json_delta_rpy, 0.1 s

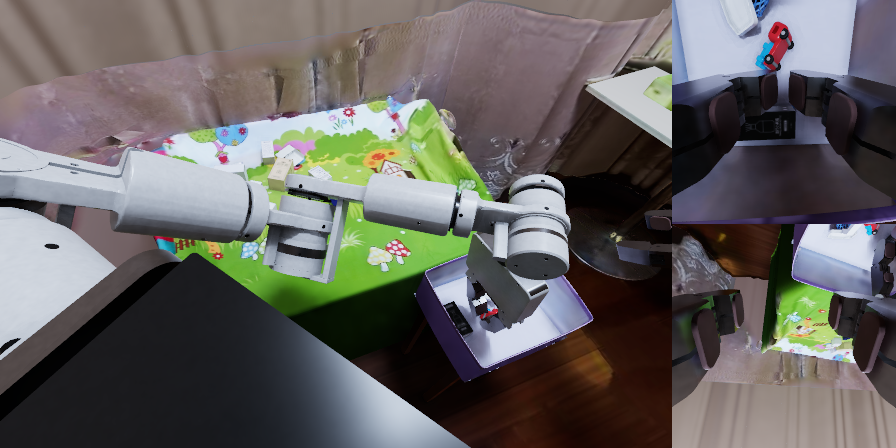R 695 -249 195, 24 69 -68, -95 33 -1, 101. L 503 -93 -56, 10 -16 -98, -60 -80 7, 23. Base. Head 34 53. Camera 51 36 710, 50 35 -79, 57 -82 0

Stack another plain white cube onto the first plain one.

{"left": {"position": {"x": 2.2, "y": -1.3, "z": -4.5}, "rotation": {"roll": -0.2, "pitch": -0.1, "yaw": 0.1}, "grip": 0.24}}
